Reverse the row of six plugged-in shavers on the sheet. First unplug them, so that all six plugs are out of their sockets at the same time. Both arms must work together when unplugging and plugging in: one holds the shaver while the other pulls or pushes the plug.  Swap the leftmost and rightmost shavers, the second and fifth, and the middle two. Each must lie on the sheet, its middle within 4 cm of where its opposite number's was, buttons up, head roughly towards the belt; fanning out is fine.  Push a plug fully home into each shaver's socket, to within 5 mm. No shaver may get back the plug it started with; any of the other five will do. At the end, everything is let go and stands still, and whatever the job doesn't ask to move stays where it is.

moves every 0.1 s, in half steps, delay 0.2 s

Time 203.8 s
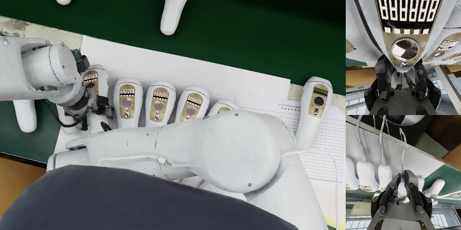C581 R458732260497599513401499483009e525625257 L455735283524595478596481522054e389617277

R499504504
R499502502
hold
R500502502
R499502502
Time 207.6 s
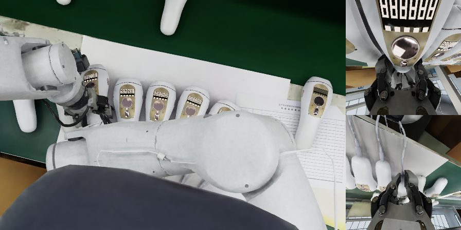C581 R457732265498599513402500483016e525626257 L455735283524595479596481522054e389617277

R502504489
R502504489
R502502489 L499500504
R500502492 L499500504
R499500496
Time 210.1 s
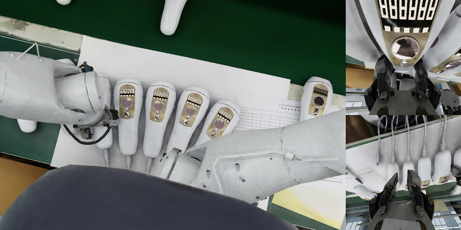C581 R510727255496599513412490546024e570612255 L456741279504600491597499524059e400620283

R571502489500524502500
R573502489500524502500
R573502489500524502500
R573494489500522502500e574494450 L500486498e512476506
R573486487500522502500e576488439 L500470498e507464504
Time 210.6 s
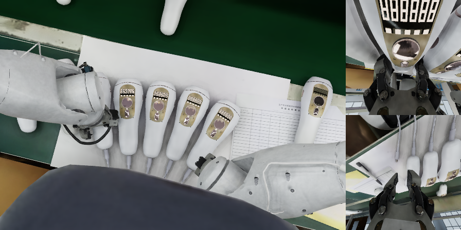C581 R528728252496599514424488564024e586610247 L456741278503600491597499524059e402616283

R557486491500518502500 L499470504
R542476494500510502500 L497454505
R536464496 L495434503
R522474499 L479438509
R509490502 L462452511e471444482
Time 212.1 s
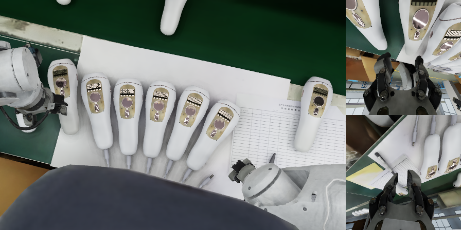C581 R540722249496599514431487571024e599604235 L425725285502599489598500522059e384597271

L448506514500498500500
L458506512e479506482
L465504510e482506484
L475502508
L484502504
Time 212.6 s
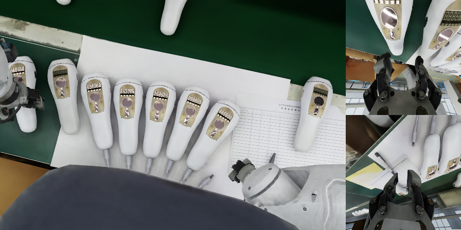C581 R540722249496599514431487571024e599604235 L412727288502599489597500522059e379597267

L489504505
L489508505
L488510503498500499500
L488510501
L488510501
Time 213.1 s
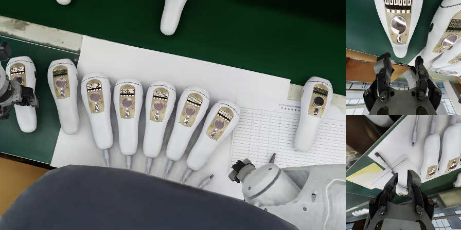C581 R540722249496599514431487571024e599604235 L409728289503599488597499522059e378598266

L488510501
L492506500
L496502501
hold
hold
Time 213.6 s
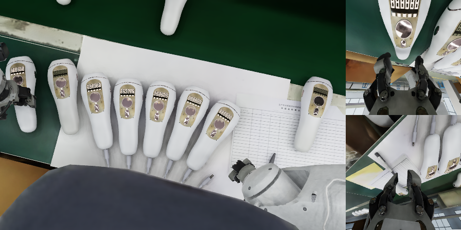C581 R540722249496599514431487571024e599604235 L408730289503599488597499523059e378599267

L500512500
L498526500
L500536500
L500538500
L500536498
L500534498
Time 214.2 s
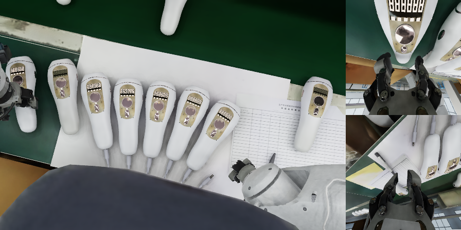C581 R540722249496599514431487571024e599604235 L407737289503599488597500522059e381603270

L500528500
L500522502
L500512502500500500481
L502504501500500498481e495506497
L502500501500500498487e493504496
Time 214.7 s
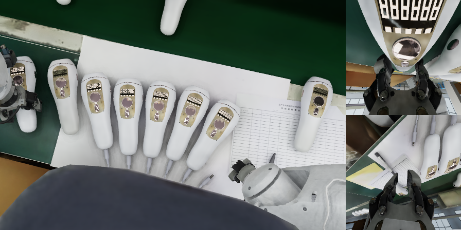C581 R540722249496599514431487571024e599604235 L407742289503599488597500522054e382607272

L500500502502500500487
L500500502502500500487
hold
hold
L500478502
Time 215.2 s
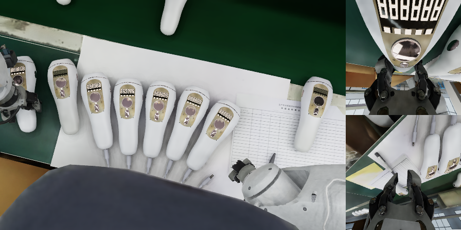C581 R540722249496599514431487571024e599604235 L407742289504599488597499522054e381607271

L500456500
L503436503
L503428503
L505442505
L527452500500504498490
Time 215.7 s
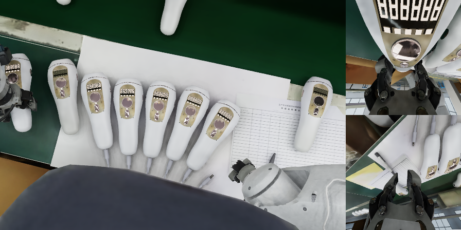C581 R540722249496599514431487571024e599604235 L407731288503599488598499522054e378602267

L546454493498510499490e493486487
L563468489497514497490e503496503
L576484490498514492490
L574494485497516495490
L572496483497516497490
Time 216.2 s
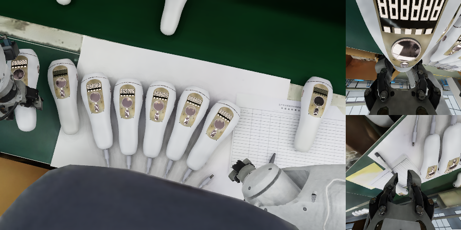C581 R540722249496599514431487571024e599604235 L419723287505599486599497514054e378598266

L572498483495516495490
L574498483495516495490
L547498489497510497490e516512517
L547498489498510499490e516514515
L560498486497512497490
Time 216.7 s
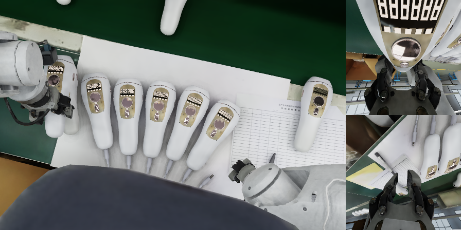C581 R540722249496599514431487571024e599604235 L436722283506598482600494501054e387599274

L576496484497516495490
L545498490497510497490
L545498490497510497490
L559498488497512497490
L576496484497516495490
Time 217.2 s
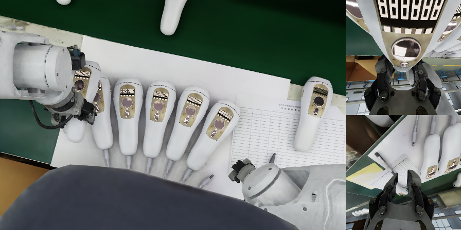C581 R540722249496599514431487571024e599604235 L448722280507598479599491493054e394601279

L545498491497510497490
L545498491498510499490
L561498488497512497490
L578496484497516495490e548520520
L545498491497510497490e527516510
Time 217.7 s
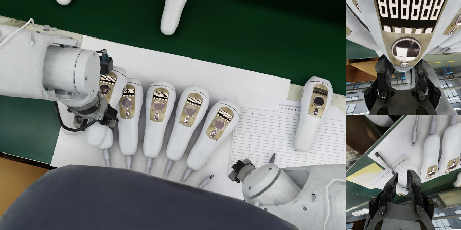C581 R540722249496599514431487571024e599604235 L464721276507597475597488480054e404603284

L545498491497508497490
L561498488497512497490
L578496482497516495490
L547498489497510497490
L545498491497508497490
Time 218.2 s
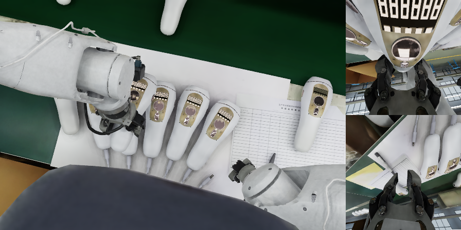C581 R540722249496599514431487571024e599604235 L477721273508596473594484471054e414606287

L559498488497512497490
L578496482497516495490
L549498491497510497490
L547498491497510497490
L559498490497512497490
